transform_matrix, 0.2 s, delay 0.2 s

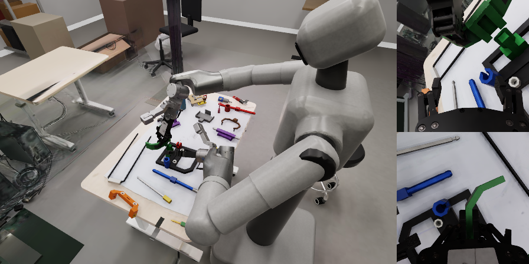R 553 75 126, 19 46 -87, 91 -41 -1, 8. L 466 101 121, 93 1 -37, -27 -68 -69, 70. Camera 95 614 844, 32 -65 -69, -90 -44 0
right matrix: 0.358 0.914 0.191 0.553 0.791 -0.405 0.459 0.075 0.497 -0.013 -0.868 0.126; gripper: 0.008
left matrix: 0.253 -0.266 0.930 0.466 -0.735 -0.678 0.007 0.101 0.629 -0.686 -0.367 0.121; gripper: 0.070

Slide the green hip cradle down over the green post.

right matrix: 0.353 0.914 0.199 0.555 0.794 -0.405 0.454 0.072 0.495 -0.003 -0.869 0.128; gripper: 0.000
left matrix: 0.192 -0.249 0.949 0.471 -0.770 -0.638 -0.012 0.093 0.608 -0.729 -0.315 0.113
